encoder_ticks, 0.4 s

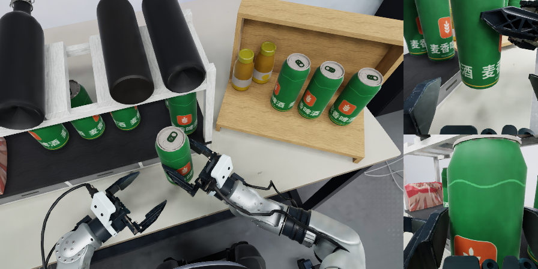R joints -35 -40 57 -7 44 -22 -8, 319 20 169, 63 73 26, 75 -66 0, 66. L joints 2 28 10 -27 -27 26 -52, 271 88 120, 58 -82 -5, -82 -58 2, 85. Camera 64 9 681, 49 -8 -87, -16 -99 0
1651,1596,2693,1967,2553,1794,1959,66,2068,2362,2165,1746,1736,2342,1457,85

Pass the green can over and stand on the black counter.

1650,1599,2680,1950,2558,1771,1962,52,1985,2293,2062,1833,1812,2314,1505,86
